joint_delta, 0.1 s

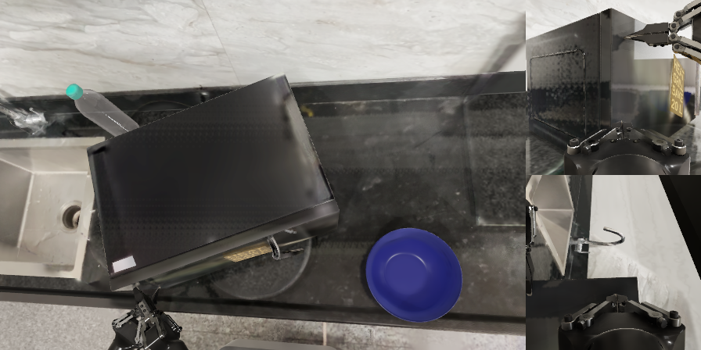R joints -39 76 -21 130 -78 -23 -42, 440 168 212, 76 65 0, 0 -1 100, 0. L joints 98 -46 -38 -130 -40 -2 6, 436 182 90, 88 -47 0, -47 -88 1, 0. Camera 476 -193 885, 27 18 -95, 5 -98 -17

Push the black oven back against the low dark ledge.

R507505504483499500502500
